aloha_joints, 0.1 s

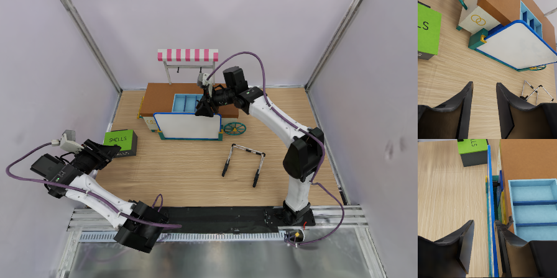R joints 32 111 104 -25 -50 -24, 375 67 263, 6 94 -33, 100 -7 -1, 29. L joints 62 51 52 -54 65 6, 210 377 245, 92 -20 -34, 8 -75 66, 29. Camera -116 13 863, 51 2 -86, -1 -100 -2
[1.085, 0.894, 0.910, -0.939, 1.127, 0.104, 0.34, 0.557, 1.945, 1.821, -0.428, -0.875, -0.423, 0.34]

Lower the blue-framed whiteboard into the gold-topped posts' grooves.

[1.085, 0.894, 0.910, -0.939, 1.127, 0.104, 0.34, 0.526, 1.889, 1.752, -0.417, -0.918, -0.456, 0.35]
